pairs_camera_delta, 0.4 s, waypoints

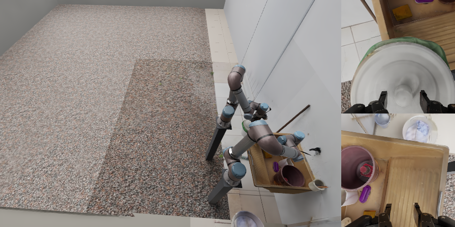R 1045 383 1630, 0 67 74, -100 6 -5, 38. L 907 117 1919, 0 60 80, -33 75 -57, 55. Camera 2095, 0 -61 -80

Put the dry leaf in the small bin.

R: position x=+0 y=+0 z=+0 grip=-1 | L: position x=+2 y=-72 z=-50 grip=+1
